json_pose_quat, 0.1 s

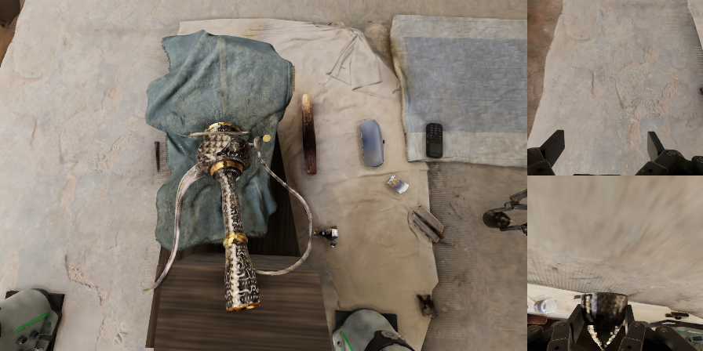R 329 -823 65, -21 74 -64, -94 -32 -7, 46. L 345 528 381, 46 -1 -89, 0 -100 1, 88. Camera 297 -196 685, 20 3 -98, 5 -100 -2
{"right": {"position": [0.329, -0.823, 0.065], "rotation": [0.272, -0.745, 0.514, 0.327], "gripper": 0.046}, "left": {"position": [0.345, 0.528, 0.381], "rotation": [0.006, 0.972, 0.004, 0.236], "gripper": 0.088}}

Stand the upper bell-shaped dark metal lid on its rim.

{"right": {"position": [0.348, -0.810, 0.038], "rotation": [0.301, -0.737, 0.499, 0.341], "gripper": 0.006}}
